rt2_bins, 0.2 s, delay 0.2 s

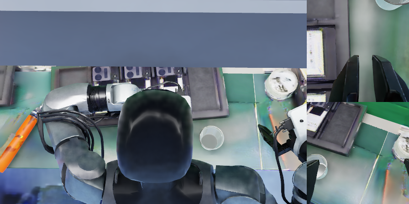R 171 -264 218, 71 37 -60, 45 -89 -2, 82. L 203 -31 85, 3 -50 -86, -100 -6 0, 12. Camera -97 8 1044, 34 1 -94, 4 -100 0

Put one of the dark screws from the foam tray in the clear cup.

0 128 128 128 128 128 128 0 130 137 128 129 128 124 214
